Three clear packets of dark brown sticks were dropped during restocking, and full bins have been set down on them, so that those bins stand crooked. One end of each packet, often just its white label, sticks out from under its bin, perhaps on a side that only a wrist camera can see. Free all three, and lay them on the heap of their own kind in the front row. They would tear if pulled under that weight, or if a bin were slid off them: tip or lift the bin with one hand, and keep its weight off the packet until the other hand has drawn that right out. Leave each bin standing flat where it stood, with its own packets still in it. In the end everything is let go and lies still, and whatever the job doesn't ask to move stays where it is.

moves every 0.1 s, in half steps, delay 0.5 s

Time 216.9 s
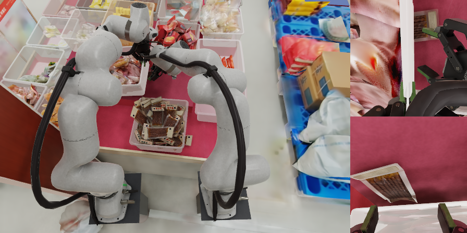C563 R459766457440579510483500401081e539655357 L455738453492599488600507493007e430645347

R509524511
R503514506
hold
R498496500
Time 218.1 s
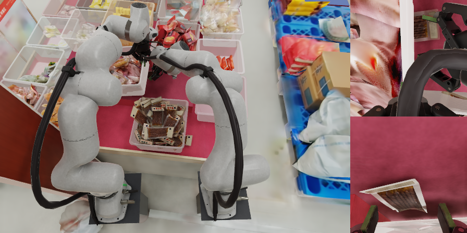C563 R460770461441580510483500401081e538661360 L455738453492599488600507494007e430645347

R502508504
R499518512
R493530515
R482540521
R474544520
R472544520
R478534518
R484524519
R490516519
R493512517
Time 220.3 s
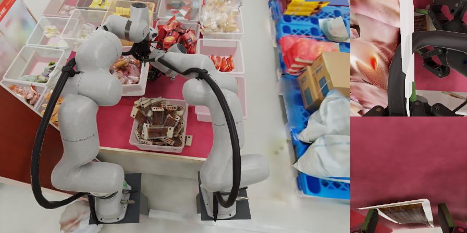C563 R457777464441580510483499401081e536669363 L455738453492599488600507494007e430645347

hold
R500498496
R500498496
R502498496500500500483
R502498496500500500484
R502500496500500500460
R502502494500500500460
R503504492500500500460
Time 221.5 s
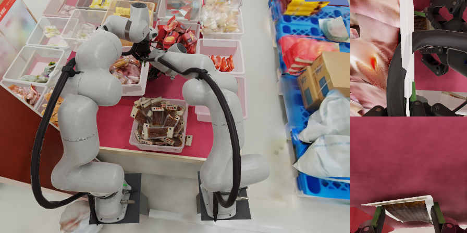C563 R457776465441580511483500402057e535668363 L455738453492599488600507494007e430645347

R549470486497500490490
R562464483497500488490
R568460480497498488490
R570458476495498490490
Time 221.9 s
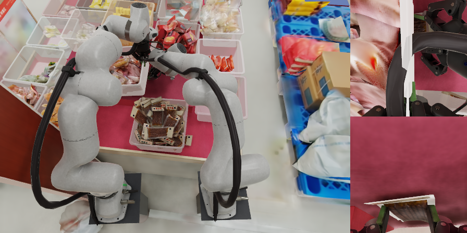C563 R457776464441580511483500402054e536667362 L455738453492599488600507494007e430645347

R570460474495498490490
R573462472495498492490
R571464472495498492490
R571464470495498492490
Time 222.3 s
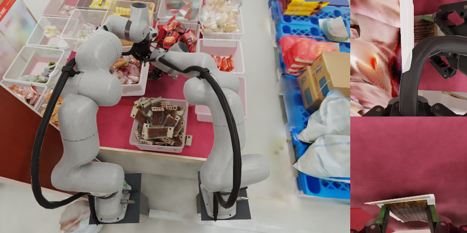C563 R464774463446583511482501402054e537663361 L455738453492599488600507494007e430645347

R569462470495496494490
R573456470496496496490
R577450468
R566434473
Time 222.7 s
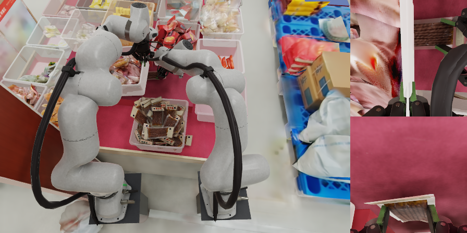C563 R474771461450586511482502402054e539656358 L455738453492599488600507494007e430645347

R552420476498494502490
R530430480498494502490
R511448485498494502490
R503468486500494502490
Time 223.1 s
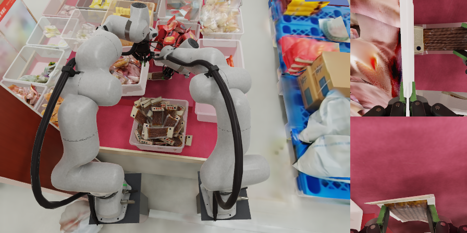C563 R484768458453588510480501402054e543650355 L455738453492599488600507494007e430645347

R499482490500494502490
R499488494
R498486498
R498484500
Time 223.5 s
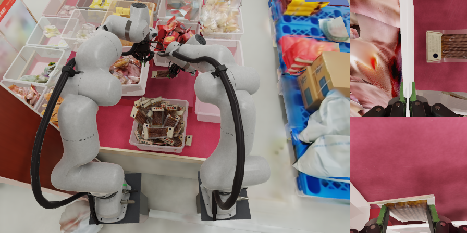C563 R491760456453588510480501402054e546645351 L455738453492599488600507494007e430645347

R498486502
R500490502
R500496502
hold
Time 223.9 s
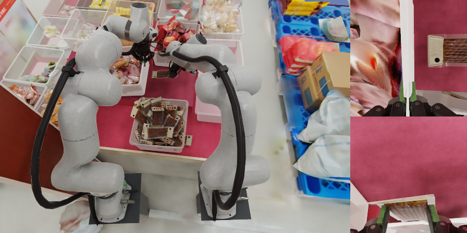C563 R491760455453588509481500402054e546643350 L455738453492599488600507494007e430645347

R498502504
R498502504
R496502504
R496502504
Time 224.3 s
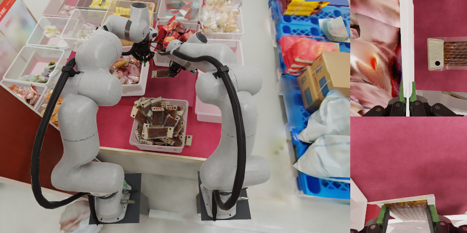C563 R491758455453588509483501401054e546642349 L455738453492599488600507494007e430645347

R496502504
R496502504
R496502504
R498502504
R503478482 L510506499
R511454463500500502490 L520514498
R519424419500502504490 L526524498
R526400378501502506490 L528532498
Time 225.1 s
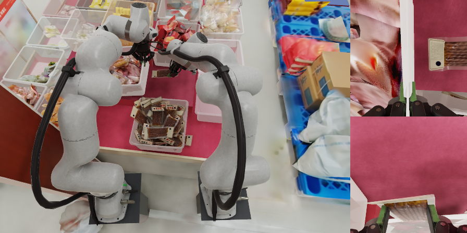C563 R491758455452588508483500401053e546642349 L455738453492599488600507494007e430645347

R530400334501502506490 L524536502
R530410304502502504490 L520538506
R530432282502504502490 L511534507
R533452274502504500490 L505532506
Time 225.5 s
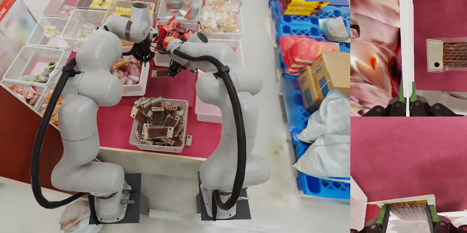C563 R491755453451587509483500402053e547639346 L456738452492599488599507493007e430645347

R535476274502506500490 L501526508
R540496281504508498490 L499524508
R542520287506508499490 L497522508
R539536293508508499490 L495520508
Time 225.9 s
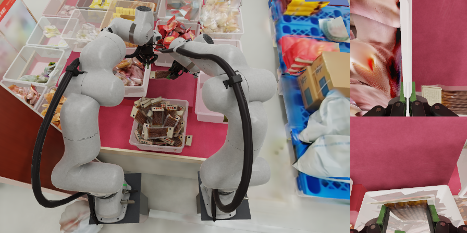C563 R491741434445583509482499402053e549627330 L460742452492599487599507492007e432646348

R536548312508508499490 L495520508504498500514
R532554332506506497490 L495520508502498500512
R526556376506506495490 L499498510502498500511
R519554413506504495490 L500480506
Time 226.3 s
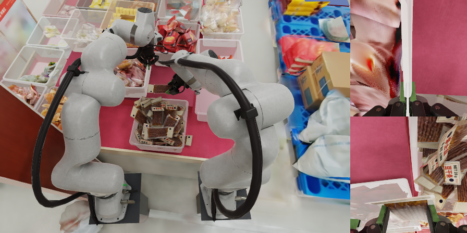C563 R491739404441580508482497402053e550618308 L460744452492599487599507493007e432647348

R512556449507504493490 L503462506
R506560470505502492490 L506448502
R503568486503502492490 L510446497
R501574492501502492490 L512448495
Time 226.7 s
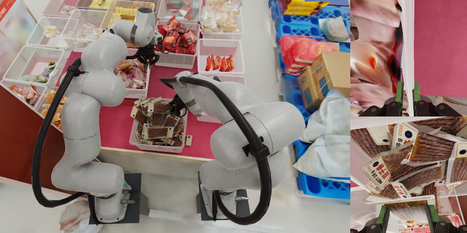C563 R492747379439579510480497402053e550615293 L461743453493599488600507493019e432646348

R502560498499502492490 L509470493494500501500
R506542504499502492490 L505492492494500501500
R507526507501502492518 L501510490494498501500
R509514507501502492518 L499518490492498501500
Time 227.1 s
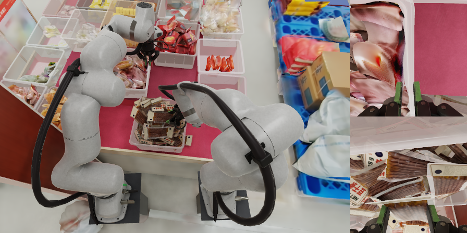C563 R491753373439578513479500402053e549615293 L461735455493599491600507494019e432646348

R512510505503502492518 L499520490492498501500
R514508503503502492512 L499520490492500501500
R512508501500502494500 L500518494
R508506499 L502516500
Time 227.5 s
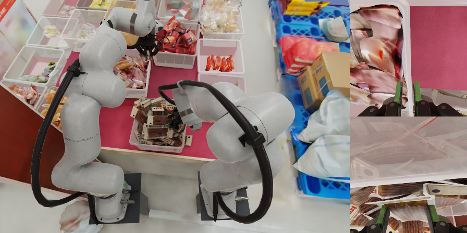C563 R490760372439578512479499402053e547616300 L463729456492599492600507493019e433645347

R504506498 L502510502
R504504498 L504504504
hold
L502496502
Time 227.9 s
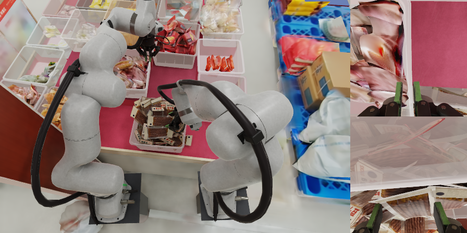C563 R491760373440579513479500402071e547616301 L462730454492599489599508493019e433646347

L500496500
hold
hold
hold
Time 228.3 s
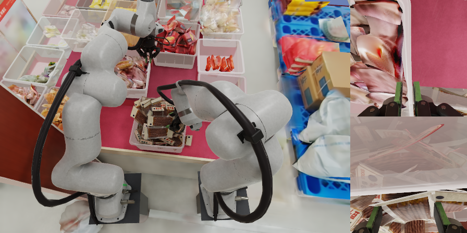C563 R491761372441580513478500402072e547616302 L462732454492599488599508494019e433647348

hold
hold
R504474498 L516504477500500500513
R510448497 L534508457498500500513
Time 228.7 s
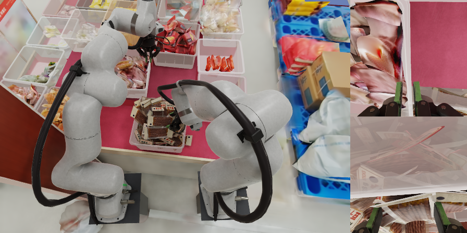C563 R492761372441580513478500402072e547616302 L463731454492599488599508494019e434647349

R539420495500500500512 L563516419496500500510
R567398488500498500512 L583518389496500500500
R612416479502498502510 L599520368496500500500
R645440474 L602520354496500500500
R663478465 L599520348496498500500
R666506460 L595522347496498500500
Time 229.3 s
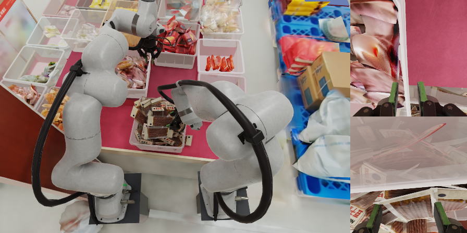C563 R492758374442580513478500402074e549616297 L466733451491599486599508493032e435646347

R631550445 L593522349496498500500
R600584430500494502500 L591522351494498500500
R553614416498492502500 L592524353494498500500
R521632413498492502500 L592524355494498500500
